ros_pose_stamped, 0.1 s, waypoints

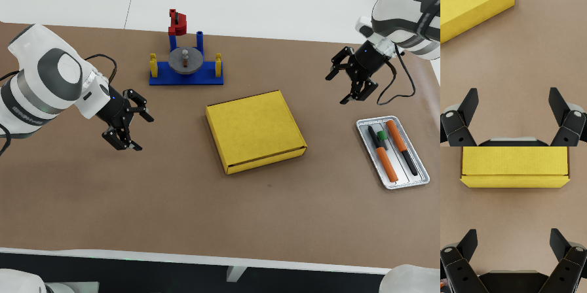R 579 -321 138, -14 40 -91, 94 33 0, 87. L 409 191 125, -11 -55 -83, -98 20 0, 87. Camera -9 7 837, 49 -1 -87, 4 -100 4
right_pose: {position: {x: 0.5794, y: -0.3207, z: 0.1384}, orientation: {x: -0.565, y: -0.796, z: -0.125, w: 0.178}}
right_gripper: {position: 0.0869}
left_pose: {position: {x: 0.4092, y: 0.1914, z: 0.1248}, orientation: {x: 0.605, y: -0.740, z: 0.188, w: 0.226}}
left_gripper: {position: 0.0872}

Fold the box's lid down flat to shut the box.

right_pose: {position: {x: 0.5798, y: -0.3207, z: 0.1384}, orientation: {x: -0.567, y: -0.796, z: -0.121, w: 0.174}}
right_gripper: {position: 0.0875}
left_pose: {position: {x: 0.4131, y: 0.1882, z: 0.1229}, orientation: {x: 0.606, y: -0.736, z: 0.192, w: 0.234}}
left_gripper: {position: 0.0876}
